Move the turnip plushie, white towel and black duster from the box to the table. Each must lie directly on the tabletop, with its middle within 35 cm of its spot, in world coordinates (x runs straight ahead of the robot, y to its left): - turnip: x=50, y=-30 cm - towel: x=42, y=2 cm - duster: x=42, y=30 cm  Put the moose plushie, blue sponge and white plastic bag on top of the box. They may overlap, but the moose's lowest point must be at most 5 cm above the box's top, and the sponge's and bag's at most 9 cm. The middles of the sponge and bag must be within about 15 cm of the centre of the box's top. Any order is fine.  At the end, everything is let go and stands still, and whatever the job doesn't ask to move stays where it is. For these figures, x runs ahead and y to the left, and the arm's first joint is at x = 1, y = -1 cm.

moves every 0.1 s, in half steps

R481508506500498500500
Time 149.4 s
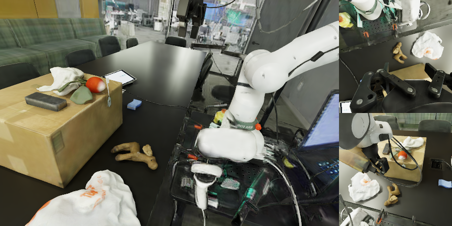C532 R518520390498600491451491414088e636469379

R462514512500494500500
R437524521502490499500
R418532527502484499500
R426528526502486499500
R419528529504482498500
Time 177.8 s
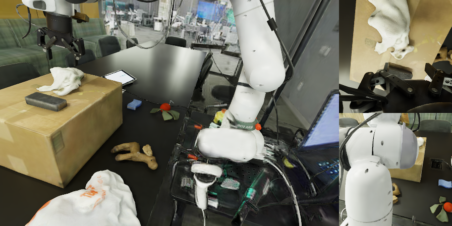C532 R407561409489599501599511503088e532474407

R481522487
R480522485
R480522485
R482518484
R482512484
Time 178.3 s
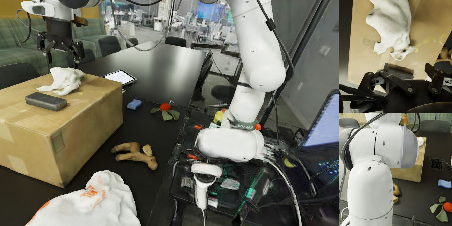C532 R406564408490600500599510503088e531476407

R483508486
R483504486
R484504488
R484504488
R484506488
R485506487
R485506487
R485506487
R485506487
R485506487
R486506489
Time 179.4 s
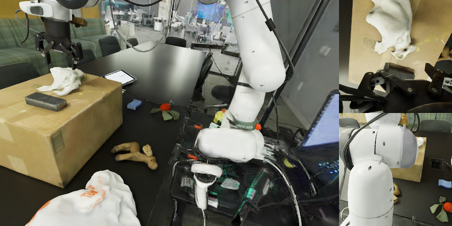C532 R405564407490600500599510501088e530477407

R490504493
R494502501
R498498505
R501498506
R502498505
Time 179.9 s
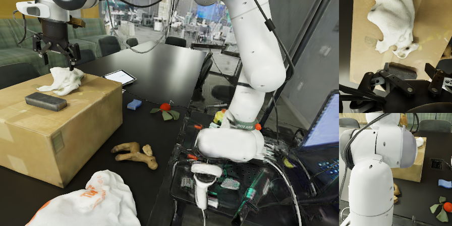C532 R403565406490599500599510500088e529478407

R502498505
R502498505
R502498505
R504500505
R504500505
R504500505
R504500505
R503500503
R499520503502500495493
R496540502501500493493
R489566500501500487495
R485586500499502483500
R483592501499502483500
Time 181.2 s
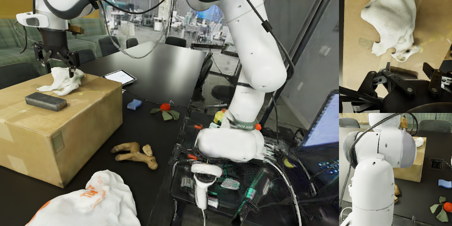C532 R403574406495600501600505500081e524483407

R483588501499502487500
R486570502500500491500
R490552502
R495538502
R497528503
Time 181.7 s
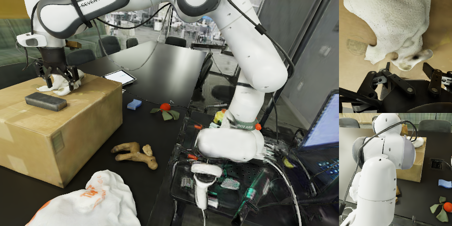C532 R401587406500600500600500500081e518492407

R499522503
R497514503
R496514502
R495514502
R495518502
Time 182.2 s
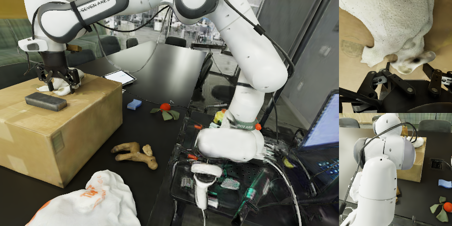C532 R402591406501600501600499500081e517494407

R495520502
R495518502
R495516502
R496516502
R496516502
R496516502
R496516502
R496516502
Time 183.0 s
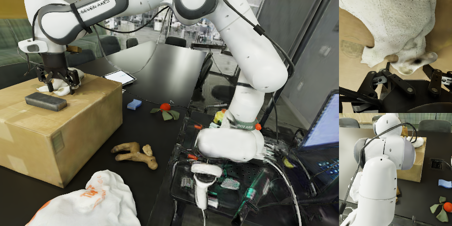C532 R401592406501600501600499500081e517494407

R496516502
R498514501
R501514502
R501514502
R503512501
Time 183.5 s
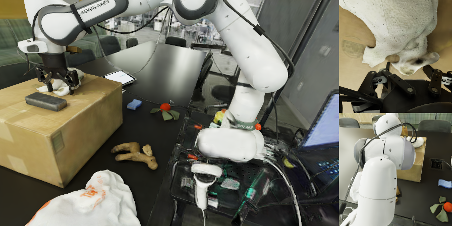C532 R401592406500600501600500500081e517495407

R503512501499502498460
R503512501499502498460
R503514503499502498460
R510520502498500496460
R514524503498500496460
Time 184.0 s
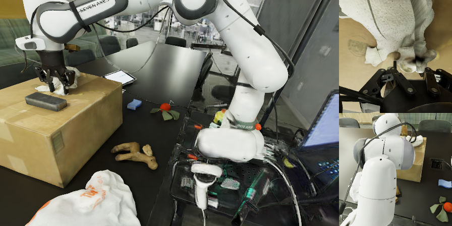C532 R399590406498600501600502499049e517494406

R517530504498500495460
R516532506498500495460
R517532508498500495460
R517530508498500495460
R517530508498500495460
